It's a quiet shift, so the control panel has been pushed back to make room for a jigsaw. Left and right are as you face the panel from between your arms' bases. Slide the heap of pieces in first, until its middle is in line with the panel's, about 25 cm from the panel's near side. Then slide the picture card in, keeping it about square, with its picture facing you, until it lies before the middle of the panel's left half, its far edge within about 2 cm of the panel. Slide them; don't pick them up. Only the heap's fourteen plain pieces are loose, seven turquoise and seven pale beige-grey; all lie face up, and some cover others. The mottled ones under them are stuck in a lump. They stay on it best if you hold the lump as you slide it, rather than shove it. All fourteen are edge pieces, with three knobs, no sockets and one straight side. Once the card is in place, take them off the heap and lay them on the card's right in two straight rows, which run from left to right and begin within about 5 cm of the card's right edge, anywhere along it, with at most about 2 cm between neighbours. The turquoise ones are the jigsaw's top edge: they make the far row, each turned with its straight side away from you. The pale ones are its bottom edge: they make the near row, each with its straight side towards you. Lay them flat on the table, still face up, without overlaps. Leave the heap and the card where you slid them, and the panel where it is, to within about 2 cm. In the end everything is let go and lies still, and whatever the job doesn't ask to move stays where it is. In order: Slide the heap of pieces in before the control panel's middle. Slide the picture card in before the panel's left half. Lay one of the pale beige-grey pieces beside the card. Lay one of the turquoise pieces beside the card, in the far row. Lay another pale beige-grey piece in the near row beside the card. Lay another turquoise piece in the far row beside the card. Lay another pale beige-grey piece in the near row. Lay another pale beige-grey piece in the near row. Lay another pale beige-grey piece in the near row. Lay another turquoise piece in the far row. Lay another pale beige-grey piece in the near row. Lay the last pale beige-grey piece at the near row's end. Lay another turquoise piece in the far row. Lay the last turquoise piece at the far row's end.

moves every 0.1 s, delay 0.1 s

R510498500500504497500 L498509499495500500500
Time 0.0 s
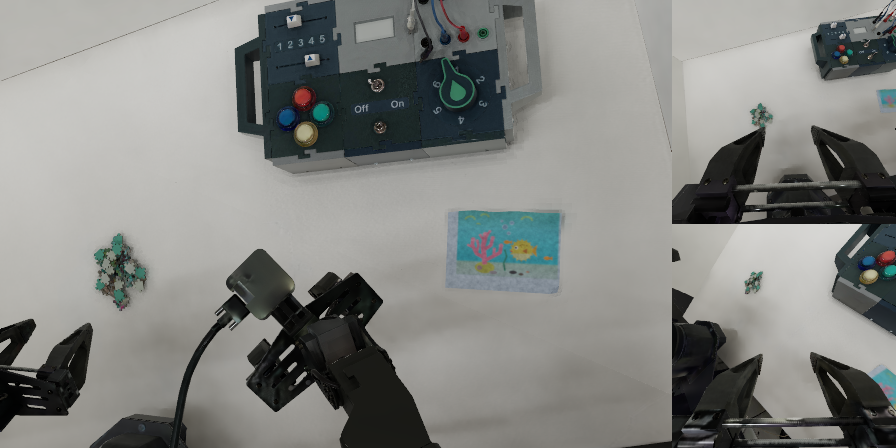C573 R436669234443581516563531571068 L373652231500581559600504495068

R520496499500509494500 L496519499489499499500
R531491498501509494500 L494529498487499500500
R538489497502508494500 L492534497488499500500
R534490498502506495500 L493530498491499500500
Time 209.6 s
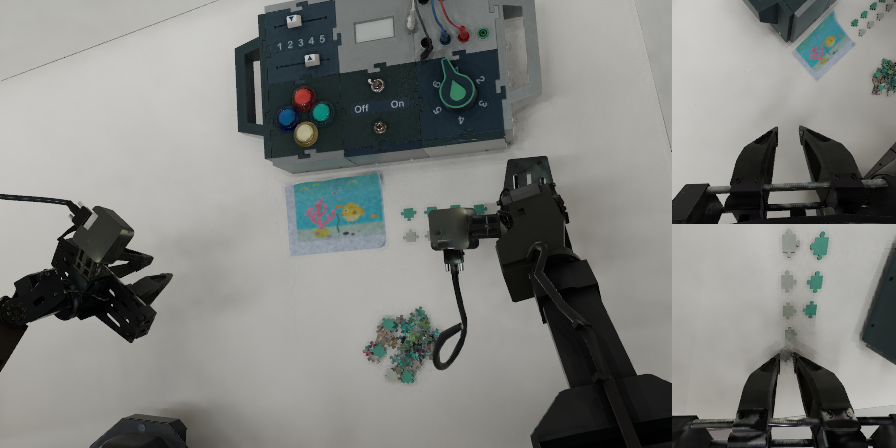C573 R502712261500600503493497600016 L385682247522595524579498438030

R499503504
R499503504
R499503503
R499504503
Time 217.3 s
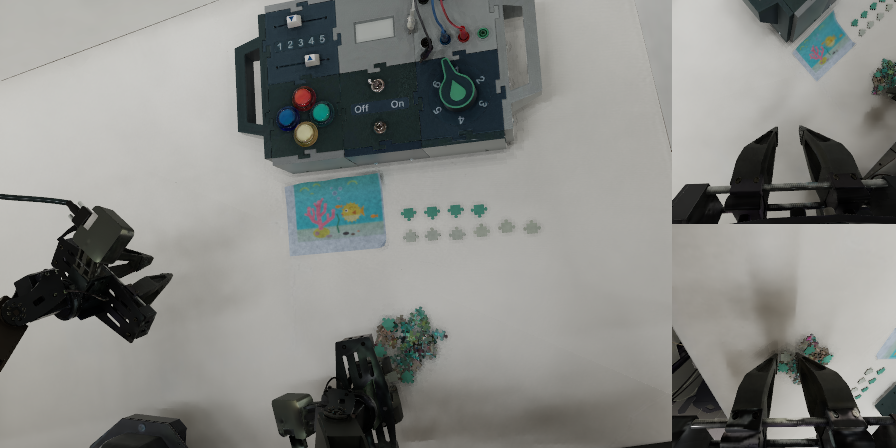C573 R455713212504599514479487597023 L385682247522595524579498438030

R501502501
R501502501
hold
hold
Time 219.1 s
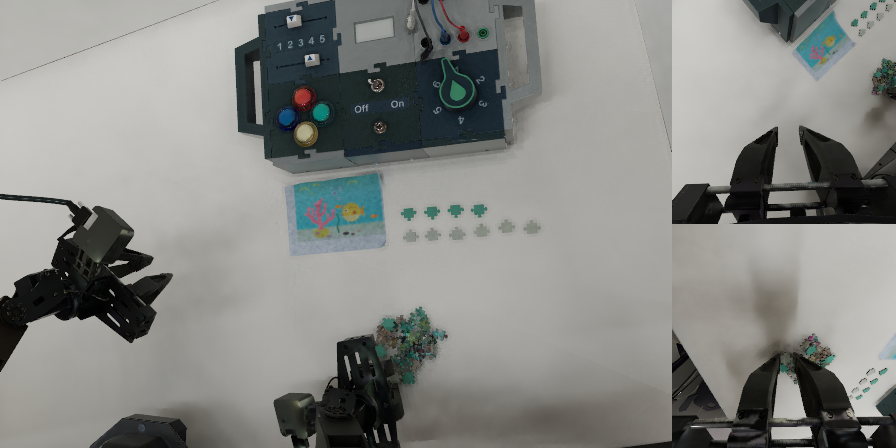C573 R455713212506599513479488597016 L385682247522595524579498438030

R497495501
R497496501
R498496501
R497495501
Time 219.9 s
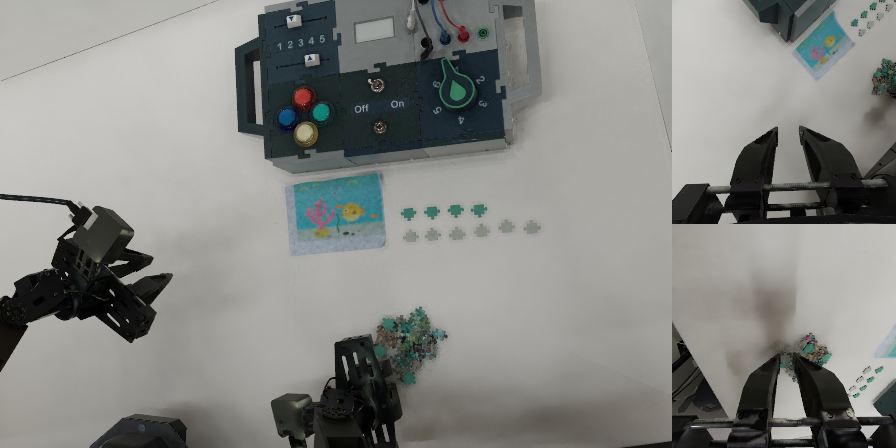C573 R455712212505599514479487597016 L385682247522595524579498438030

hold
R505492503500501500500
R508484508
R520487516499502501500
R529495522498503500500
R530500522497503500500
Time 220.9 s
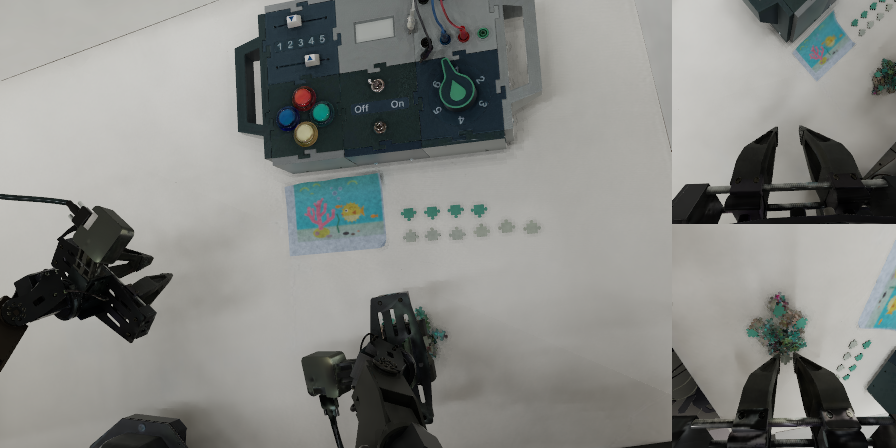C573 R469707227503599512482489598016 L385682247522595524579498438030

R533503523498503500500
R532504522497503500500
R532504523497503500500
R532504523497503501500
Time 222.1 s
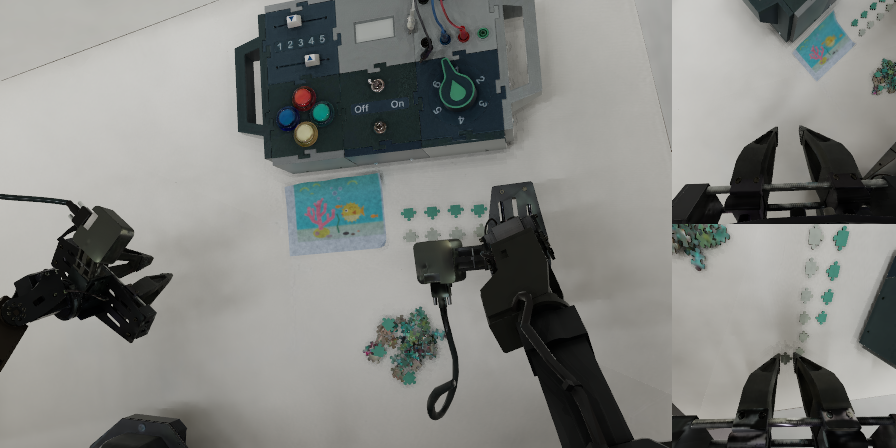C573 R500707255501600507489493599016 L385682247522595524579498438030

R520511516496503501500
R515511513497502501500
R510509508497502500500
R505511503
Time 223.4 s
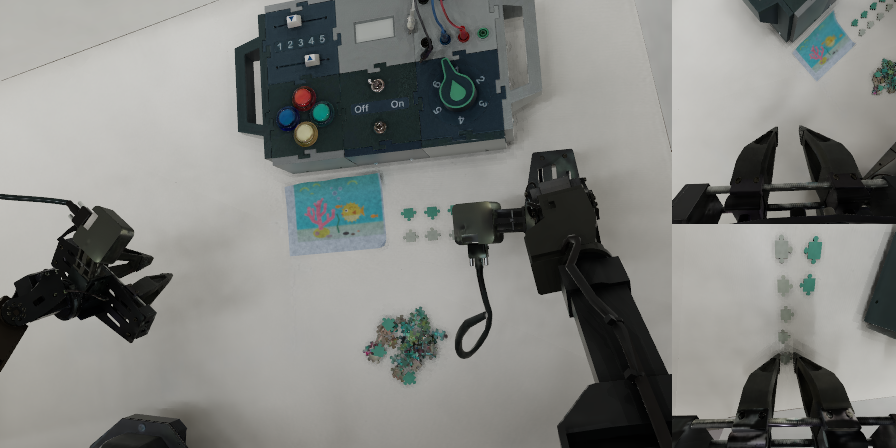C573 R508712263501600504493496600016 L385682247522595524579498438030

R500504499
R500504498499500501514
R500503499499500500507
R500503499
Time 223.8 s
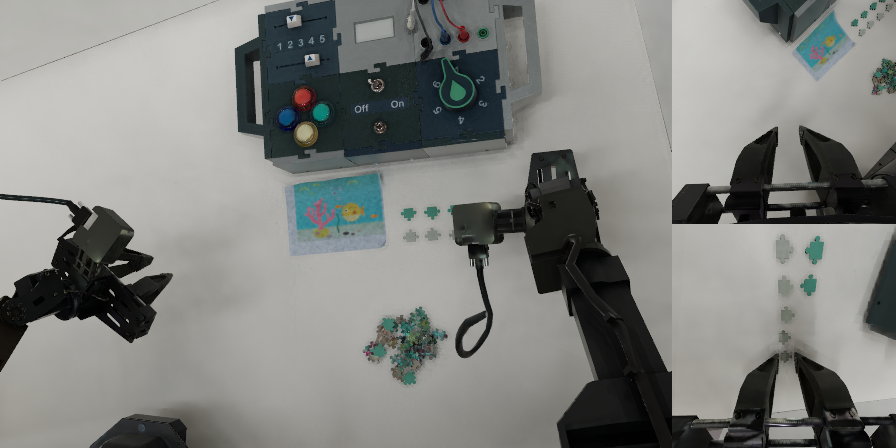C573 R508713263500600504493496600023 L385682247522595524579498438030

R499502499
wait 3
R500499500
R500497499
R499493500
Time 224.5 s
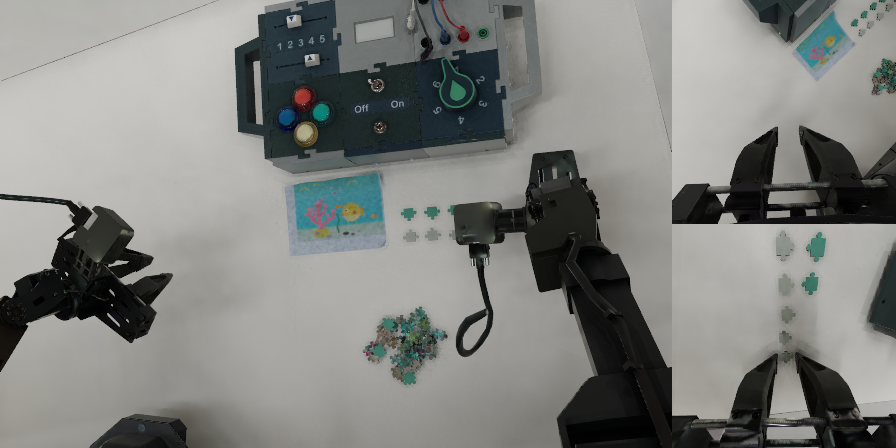C573 R509713262501600502493498600023 L385682247522595524579498438030

R499489501
R499490501
R499491503
R499494503
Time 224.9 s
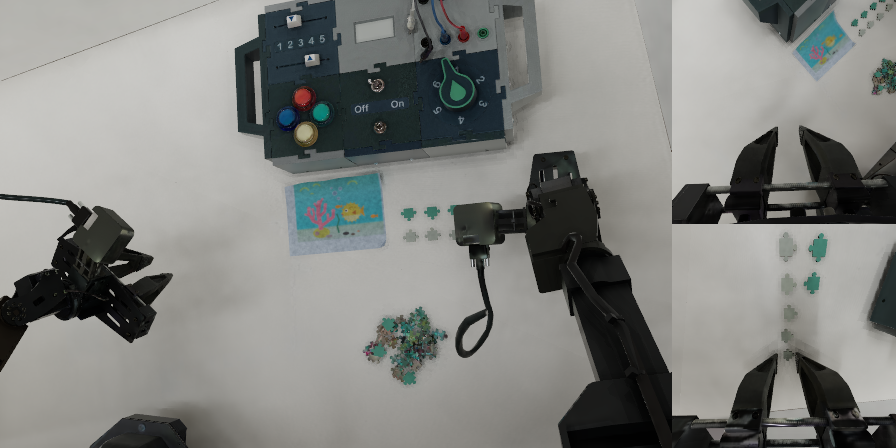C573 R509712262501600502493499600023 L385682247522595524579498438030

R499495502
R499495502
R499495502
R499496502
R499498501
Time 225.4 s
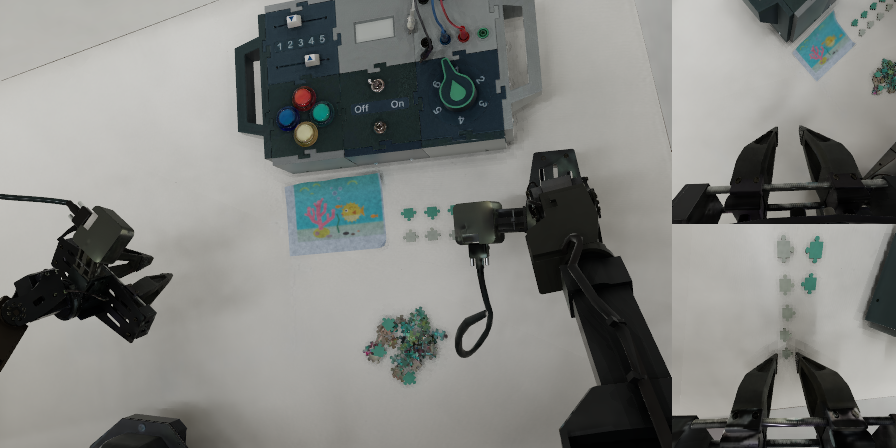C573 R509711262501600502493498600023 L385682247522595524579498438030

hold
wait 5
R496493497500502501500
R493486494
R485487489499511501511
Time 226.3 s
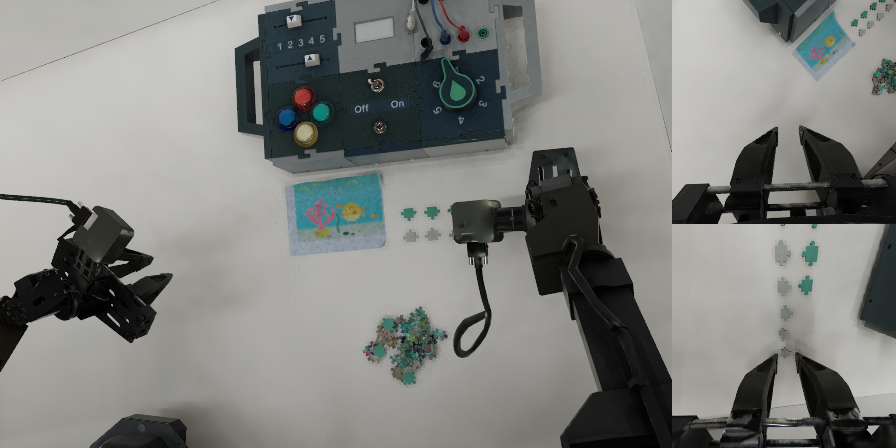C573 R508708263500600504495496600023 L385682247522595524579498438030

R479493482498518501511
R476498478497521502506
R475500478497521502500
R476501478497521501494
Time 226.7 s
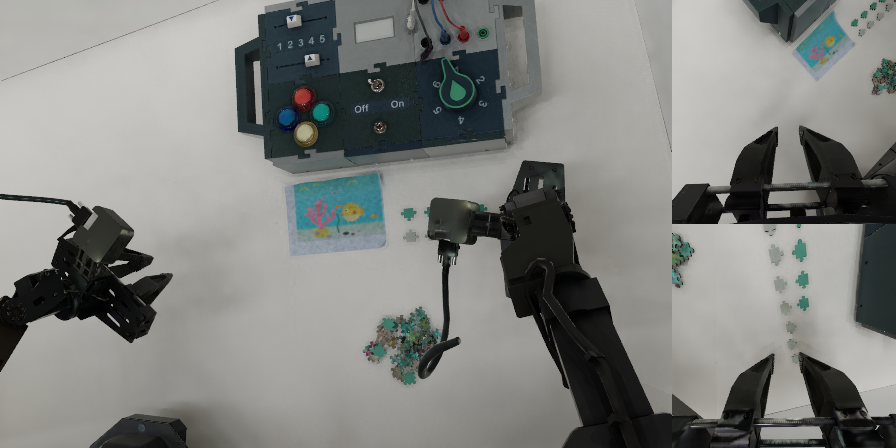C573 R500706257498600502520499598033 L385682247522595524579498438030

R475502478497521501494
R476502478497521501500
R476502478497521501500
R476502479497522501500
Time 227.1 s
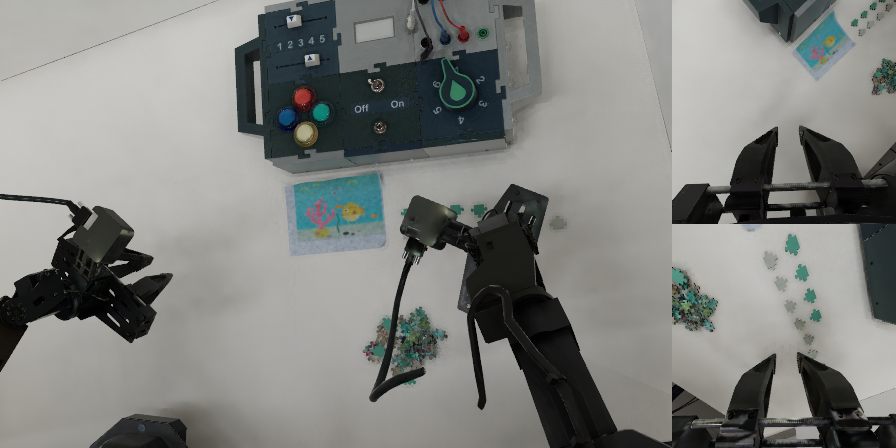C573 R490706250497600499546502589028 L385682247522595524579498438030

R476502479497522501500
R476502479497522501500
R475502479497521501500
R476502479497521501500
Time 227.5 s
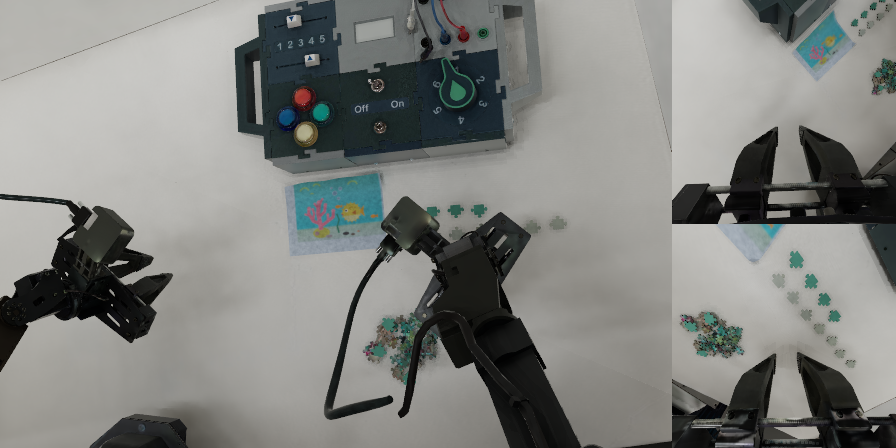C573 R481706243494600497569506572028 L385682247522595524579498438030

R476503479496521501500
R476502480496521500500
R477502479496521500500
R477503479496521500500
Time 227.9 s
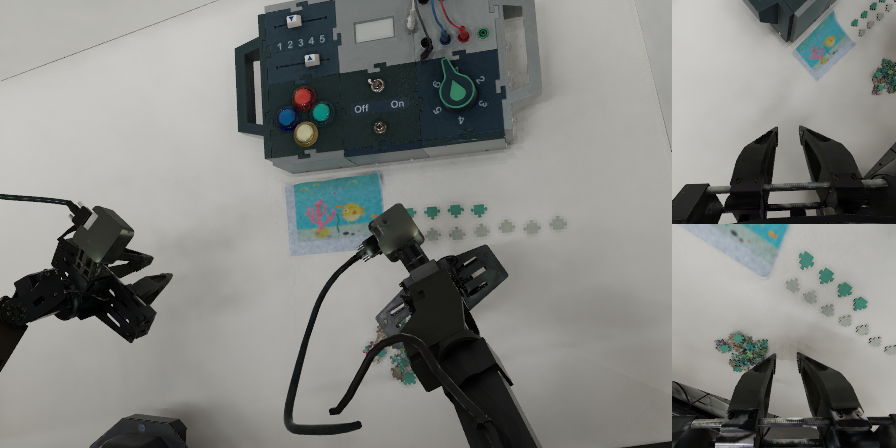C573 R472706237491599495586510551028 L385682247522595524579498438030

R477504479496522500500
R477504479496522499500
R477505478495521499500
R477505478495521499500
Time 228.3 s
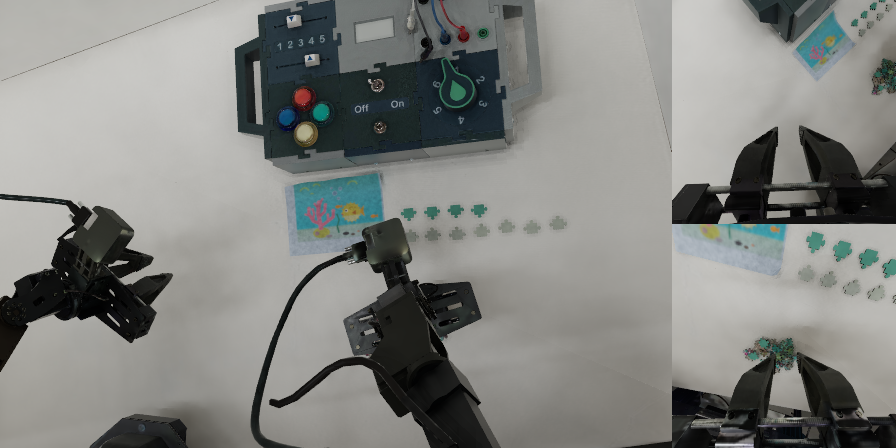C573 R463706229489599493596512524028 L385682247522595524579498438030

R478505481495519499500
R484505488497513499500
R486506491498511499500
R488507492498511499500
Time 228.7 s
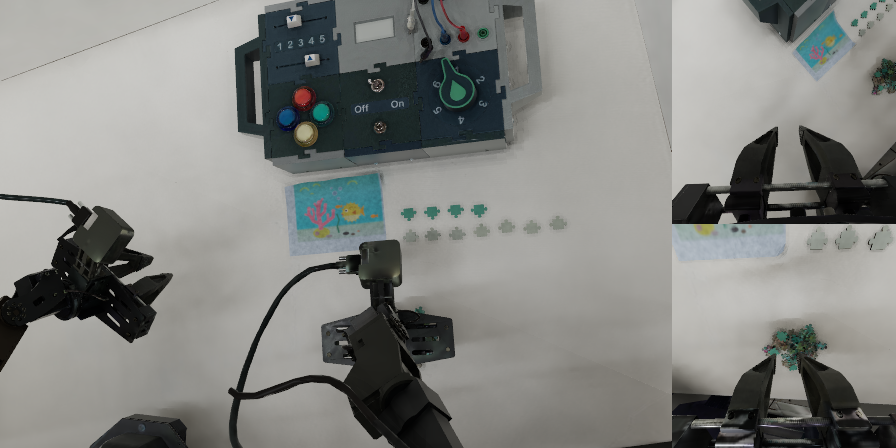C573 R457706224488599491599513506028 L385682247522595524579498438030

R488507492498511499500
R490507493498509499500
R493506496499506500500
R495508498499504500500
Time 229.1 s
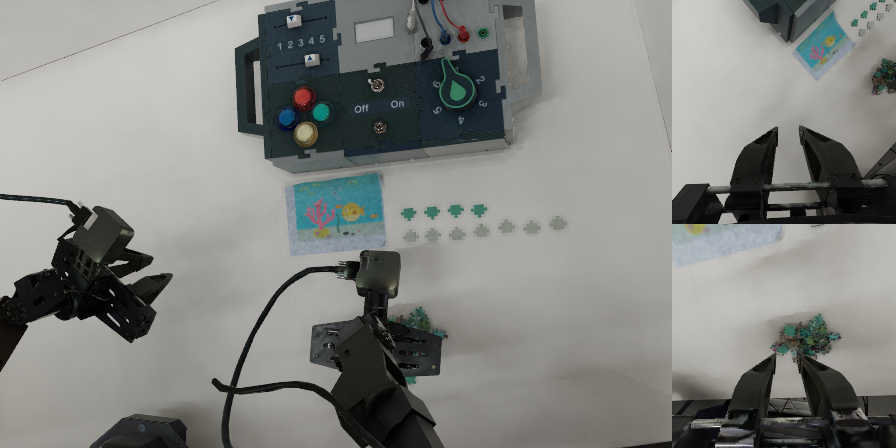C573 R453707221486599490599513493028 L385682247522595524579498438030

R497511499499504499500
R497512498498505499500
R497512498498506499500
R498511498499505499500
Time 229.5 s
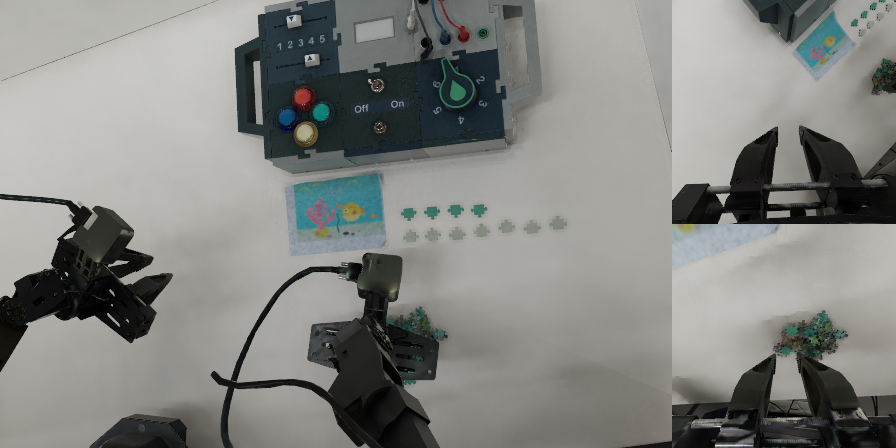C573 R452709220486598489598513487028 L385682247522595524579498438030

R499508499
R500507499
R500505500
R501504501
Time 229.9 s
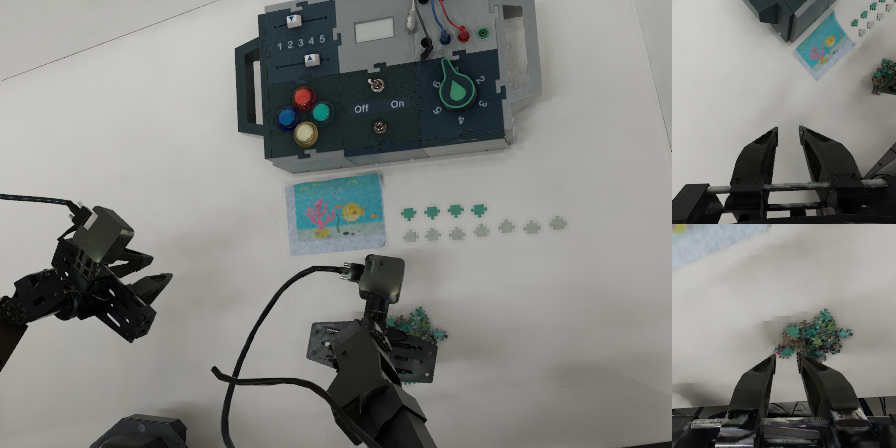C573 R452710220486598490598513485028 L385682247522595524579498438030

R501505501
R501505501
R500503501
R501502500
hold
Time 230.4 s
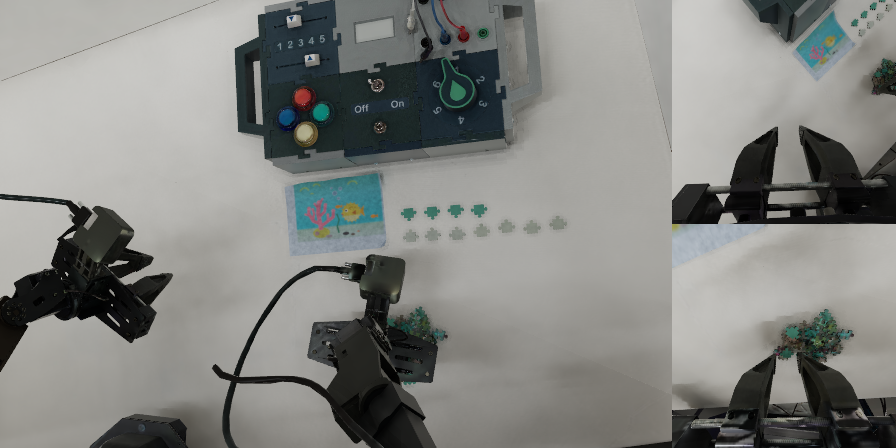C573 R452711220486598490598512484028 L385682247522595524579498438030

hold
R500502499
R500503499
R500504499
R500504500
R500503500
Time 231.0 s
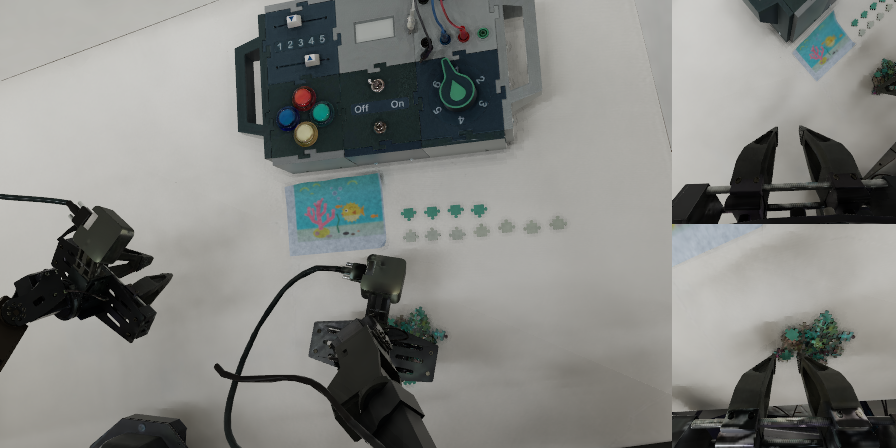C573 R452712220486599490598512484028 L385682247522595524579498438030

R499502499
R500502500
hold
hold
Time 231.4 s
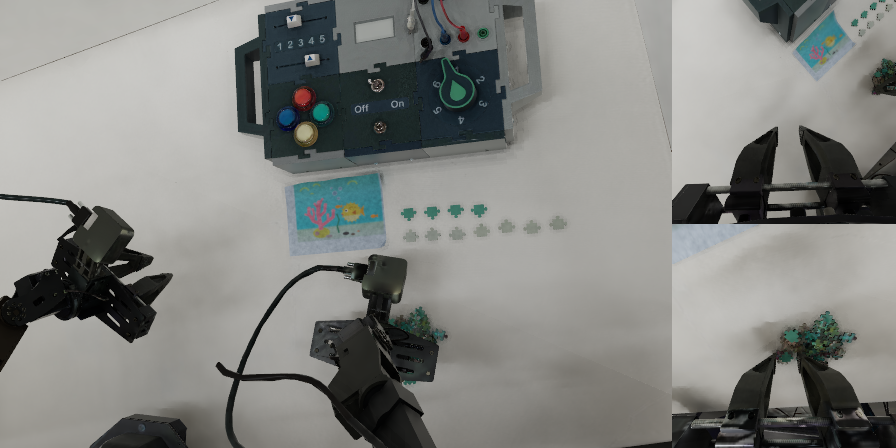C573 R452713220486599490598512484028 L385682247522595524579498438030

hold
hold
hold
hold
hold
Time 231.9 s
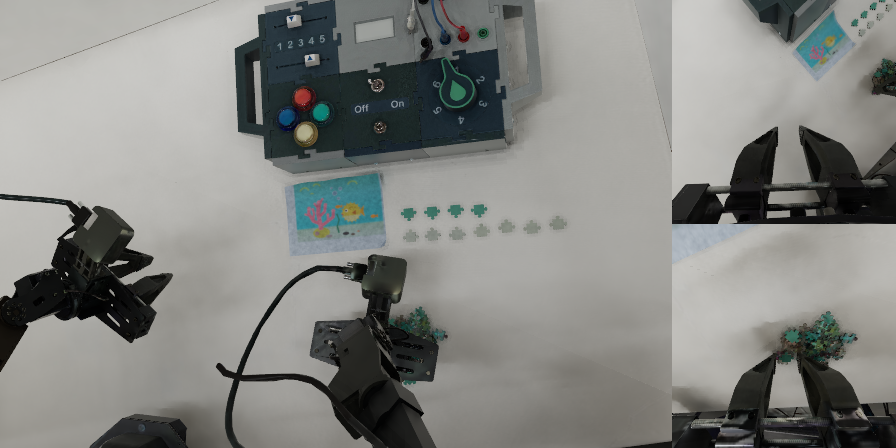C573 R452713220486599490598512484028 L385682247522595524579498438030

R500500500500499500487
R500500499500499500487
R500500499500499500492
R500500500500500500495
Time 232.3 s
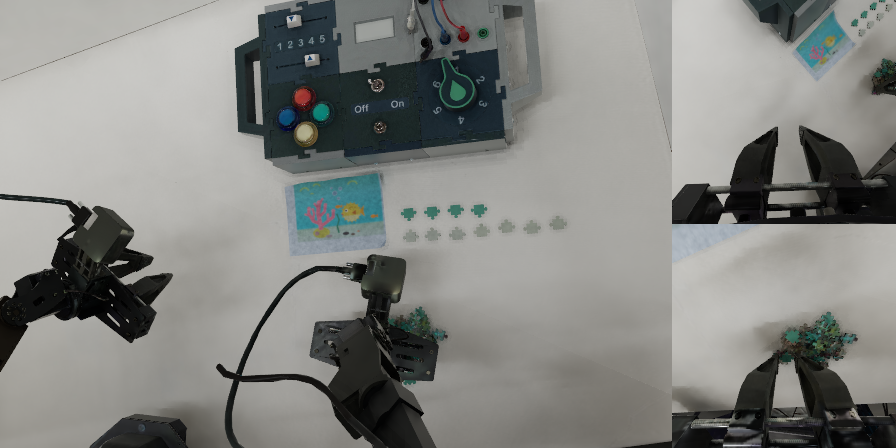C573 R452713220486599490598512485020 L385682247522595524579498438030

R500500500500500500495
R500499500500500500495
R500499500500500500505
R501498499
R499495500
R499493499
R499493500
R499494501
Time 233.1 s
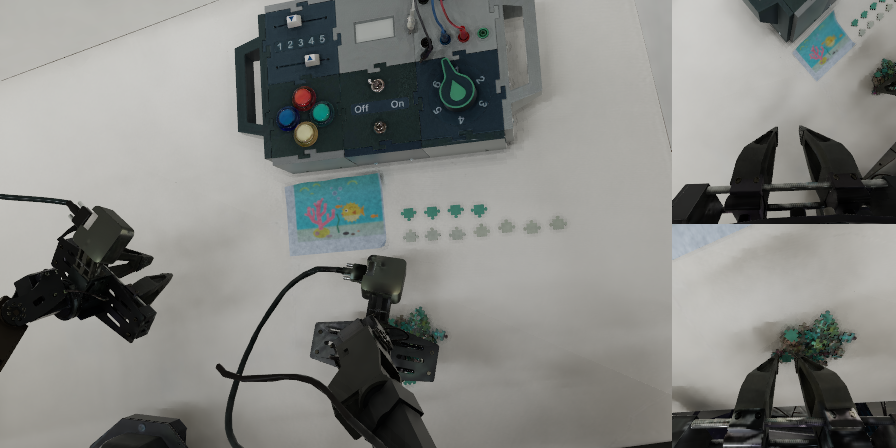C573 R452713220487599489598511485020 L385682247522595524579498438030

R499495501
R498495501
R499496501
R499496501
R499497500
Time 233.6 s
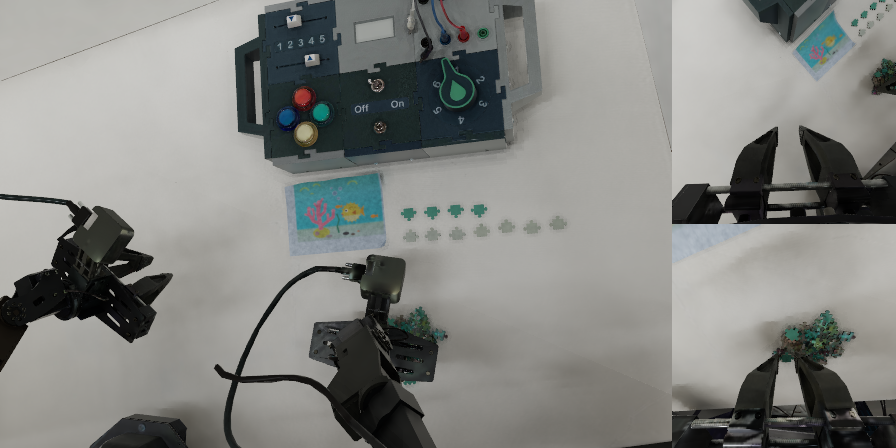C573 R452712220486599490598512485020 L385682247522595524579498438030

hold
hold
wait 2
R501494499
R501488500
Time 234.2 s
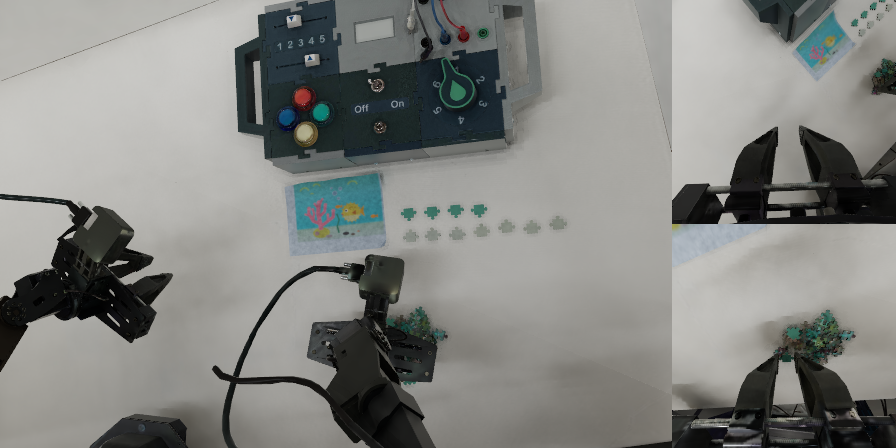C573 R452711220486598490598512485020 L385682247522595524579498438030

R501490500503477502500
R502496500506454505500
R501500500507441506500
R500500501508439507500
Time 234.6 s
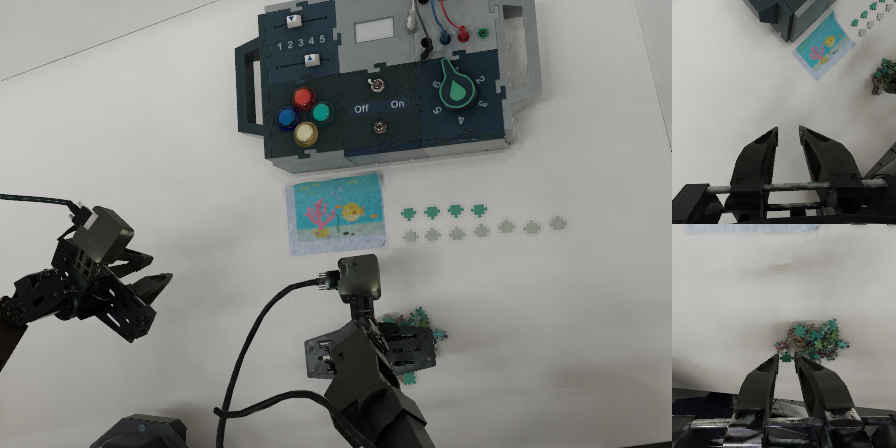C573 R452708220487599490593516532020 L385682247522595524579498438030

R500500502508439507500
R498500502508439507500
R498500502508439507500
R497500502508439508500
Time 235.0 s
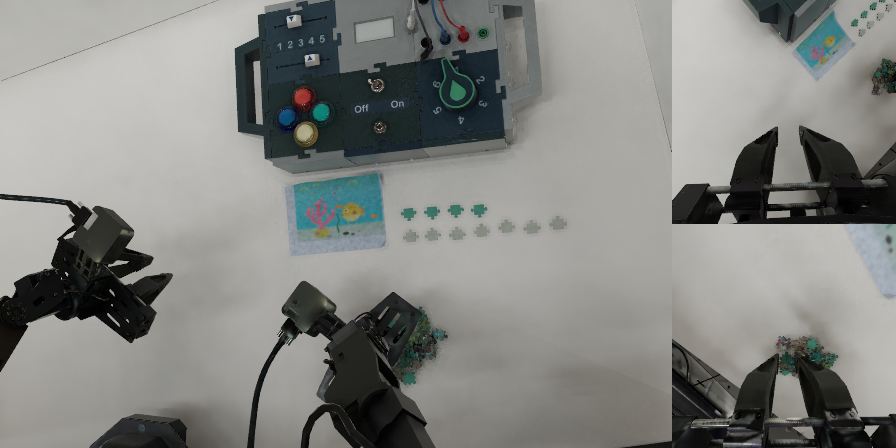C573 R452708220488599489539515591020 L385682247522595524579498438030

R497500502508439508500
R497500502508439507500
R503498510506455505500
R510496518505470503500
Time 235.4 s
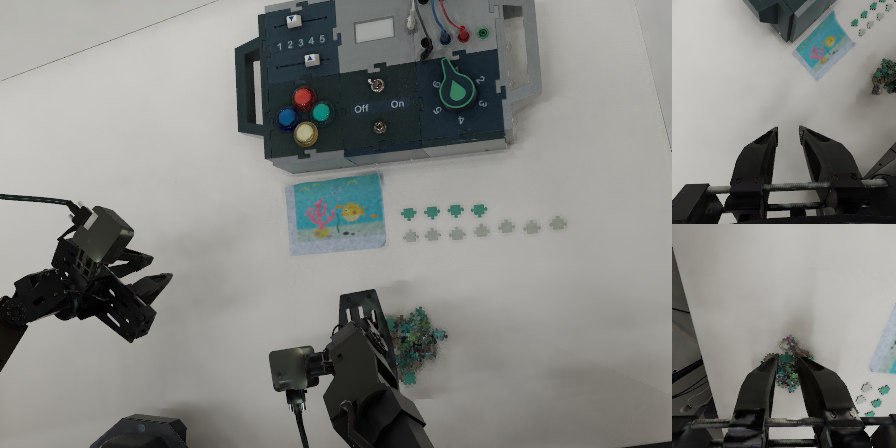C573 R452708219488599490465506594020 L385682247522595524579498438030

R518497528505479501500
R523498535505481501500
R526500537504481500500
R526500537504481500500
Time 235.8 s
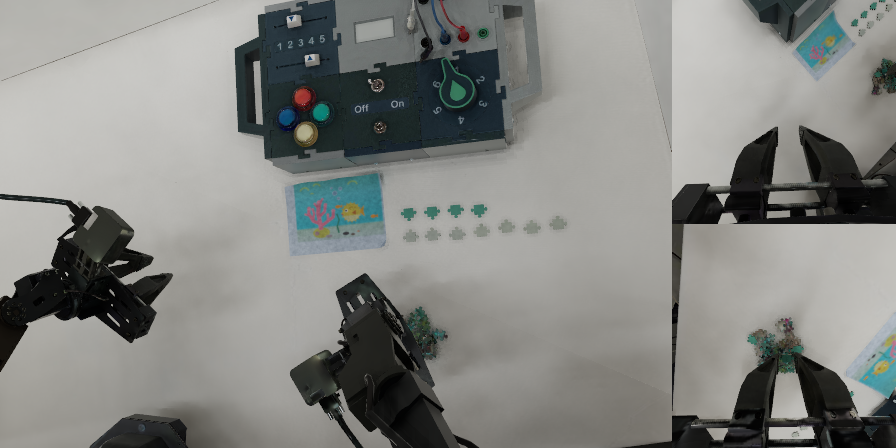C573 R460707228490599492440500580020 L385682247522595524579498438030

R526500536504481500500
R526501536504480500500
R527502535503480500500
R529503535503481499500
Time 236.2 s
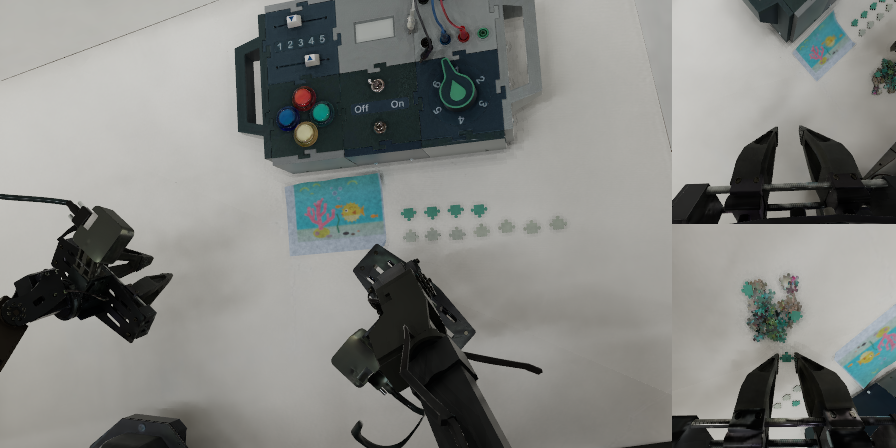C573 R469707240492600496420496560020 L385682247522595524579498438030

R529504534502481499500
R529505533502480499500
R529504534502480499500
R530505534502481498500
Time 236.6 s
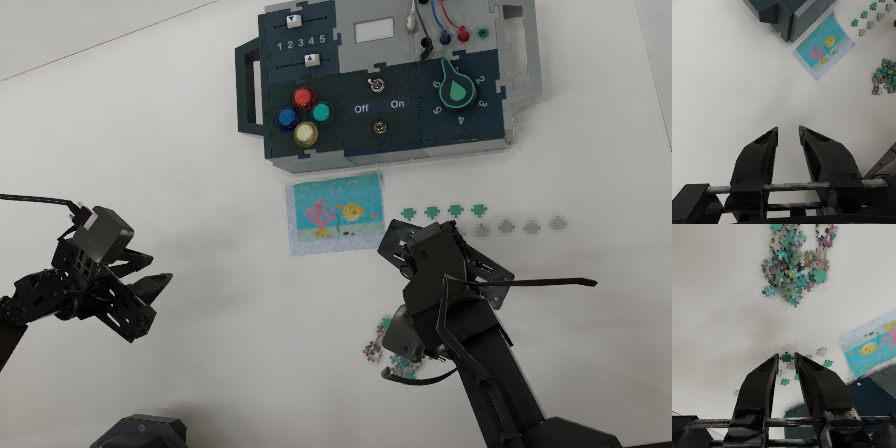C573 R478707251494600498407495536020 L385682247522595524579498438030

R530505533502481498500
R528505532502481498500
R520505522500488499500
R518507519500490499500
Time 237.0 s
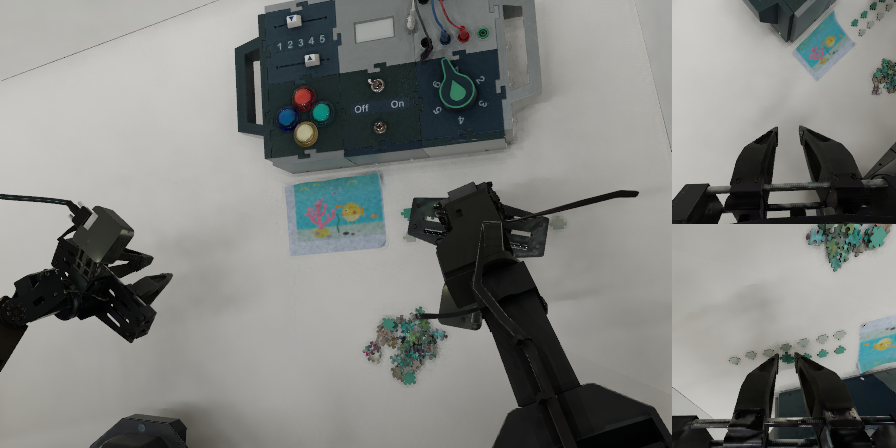C573 R488707261496600501401496513020 L385682247522595524579498438030

R516509517500488499500
R517510518501489499500
R513508513500494499500
R508510508500495499500
